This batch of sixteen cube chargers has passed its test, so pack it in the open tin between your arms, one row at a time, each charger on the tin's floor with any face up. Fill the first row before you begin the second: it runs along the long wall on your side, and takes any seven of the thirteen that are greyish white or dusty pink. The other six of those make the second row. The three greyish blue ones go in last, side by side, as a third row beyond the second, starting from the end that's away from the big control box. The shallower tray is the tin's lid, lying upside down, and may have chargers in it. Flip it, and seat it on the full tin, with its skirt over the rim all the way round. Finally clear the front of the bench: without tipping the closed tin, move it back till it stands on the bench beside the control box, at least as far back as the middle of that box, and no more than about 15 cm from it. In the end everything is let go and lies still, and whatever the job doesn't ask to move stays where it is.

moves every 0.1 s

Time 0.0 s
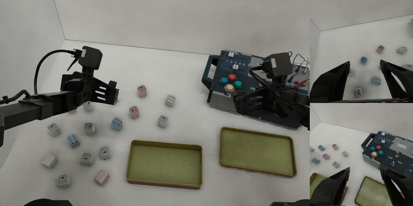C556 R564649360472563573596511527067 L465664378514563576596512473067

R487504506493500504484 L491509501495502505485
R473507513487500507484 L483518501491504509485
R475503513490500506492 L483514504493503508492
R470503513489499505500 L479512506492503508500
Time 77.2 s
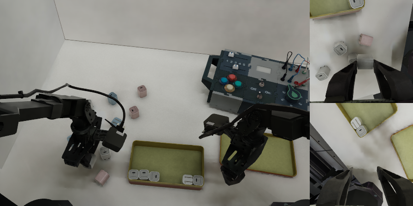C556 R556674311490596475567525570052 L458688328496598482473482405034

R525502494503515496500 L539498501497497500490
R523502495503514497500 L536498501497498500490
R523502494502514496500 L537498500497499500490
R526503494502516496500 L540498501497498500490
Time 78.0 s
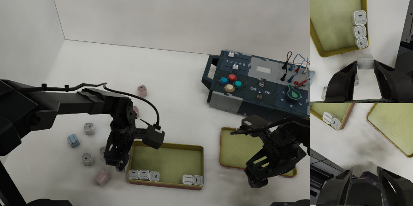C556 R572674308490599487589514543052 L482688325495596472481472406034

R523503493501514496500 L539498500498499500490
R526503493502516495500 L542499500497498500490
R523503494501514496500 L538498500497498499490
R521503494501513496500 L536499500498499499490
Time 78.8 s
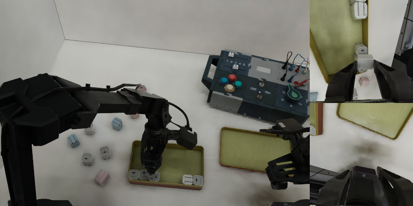C556 R586674306495600496598506517052 L502690323494593465487464408034

R509503495499507498500 L518497502499499498490
R508503495499508498500 L517497502
R507503496499508498500 L517497503500499498490
R507503496500507498500 L516497502500500499490
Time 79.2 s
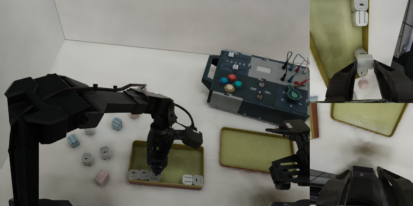C556 R588674306496600498599504509052 L506690323495593463488462408034

R507503496499506498500 L516497502499500499490
R506503496499507499500 L516496502
R506503496499506499500 L515496502500499498490
R504503496499504499500 L512495502
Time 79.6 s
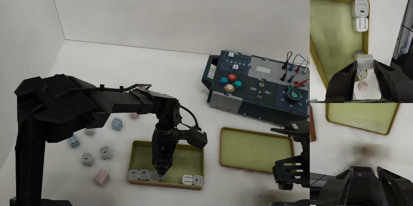C556 R590674305497600500600503503052 L508690322494592461490461409034

R502503497498503499500 L509495503
R501503497 L508495503
R501503497 L508495503
R500503497 L507496503
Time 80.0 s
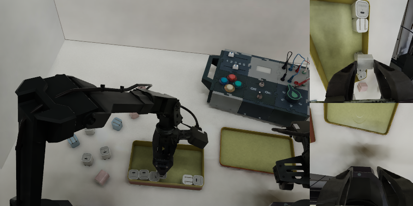C556 R590674305498600500600502502052 L509690322495592461490460409034

R500503498 L507496503
R500503498 L506496503
R500502499 L504497502
L502498501
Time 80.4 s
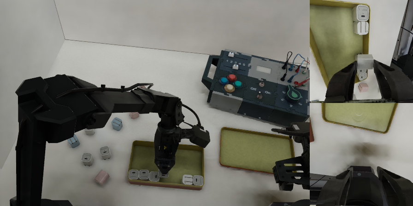C556 R590675304498600498600502501052 L510690323496592461489461408034

L502498501
hold
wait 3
L503503499
L507506498
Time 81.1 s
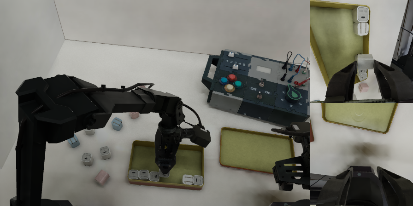C556 R590675305498600498600502501052 L511690323496592462489462408034

L505508499
L502510500
L499516500
L499521500
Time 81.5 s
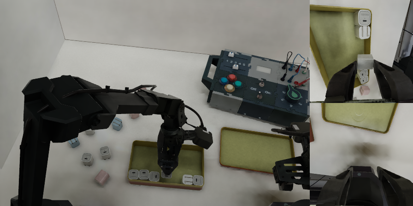C556 R590675304498600498600502501052 L512692323497593463489462408034

L497524501
L497525501
L490520501
L485514501
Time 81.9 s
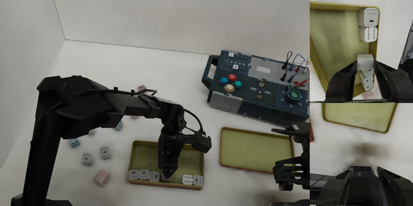C556 R590675304498600498600502501052 L512698324497593463487463408034

L485509499
L489507497498498502490
L492506497
L492506497
L493507498
L493507497
L493508497
L493507497
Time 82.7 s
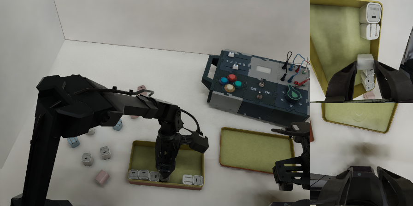C556 R590675304498600498600502501052 L511699324497593463488463408034

L494507497498499502514
L494506497498499502512
L496501495499499502508
L498495492
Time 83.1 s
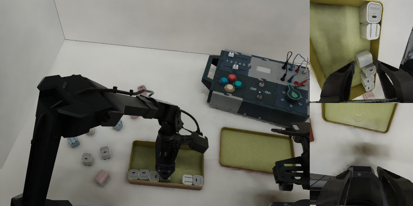C556 R590675304498600498600502501052 L511699323497593463489463408044

L497495487499499501507
L497497482499500501507
L495500483499500501510
L494501486499500501507
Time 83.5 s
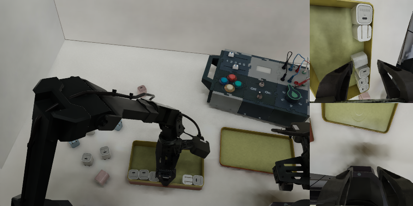C556 R590675304498600498600502501052 L511698319497593462489462408055

L492501492
L493501497
L494500499499499501508
L494501500499500501508
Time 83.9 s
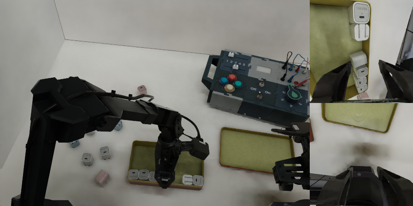C556 R590675304498600498600502501052 L511698318496592462489462408062

L494485501499500501505
L495470501
L486475503504503499500
L477489505508508497500
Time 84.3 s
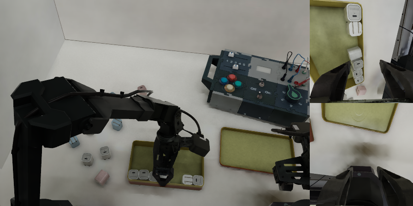C556 R590675304498600498600502501052 L509691318496593464485464408065

L464500505509510497492
L456502504509510498492
L462502503507506499495
L461503502506506499500
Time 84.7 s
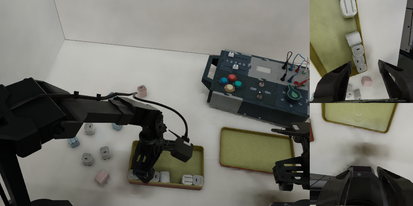C556 R590675304498600498600502501052 L498690320496597475473475407058

L457504502507508499500
L463504502506507499500
L461505501506507499500
L458506500507508499500
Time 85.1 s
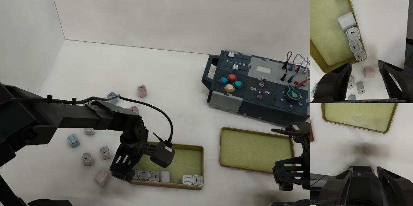C556 R590675304498600498600502501052 L486690321497599485462485409057

L462506500505506499500
L464507499504505500500
L467508498504505500500
L469509498504505500500
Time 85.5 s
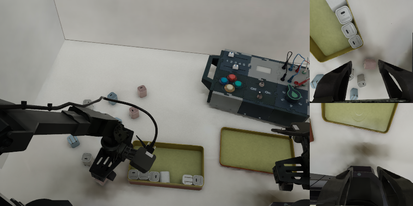C556 R590675304498600498600502501052 L476691322499600493454493412057

L472509497503504500500
L479507496
L482507496501502501500
L483507496501503501500
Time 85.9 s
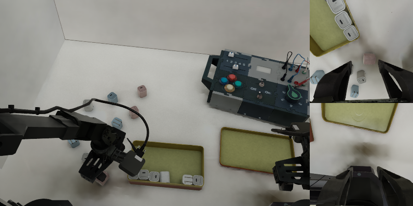C556 R590675304498600498600502501052 L471692323500600498449498414057

L483507495501503501500
L484506495501503500500
L485506495501503500500
L484507495500502501500
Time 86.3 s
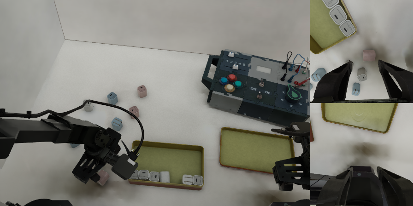C556 R590675304498600498600502501052 L468692324502600502445502417057

L486507494500501501500
L489507493
L492506494
L492506493497499502500
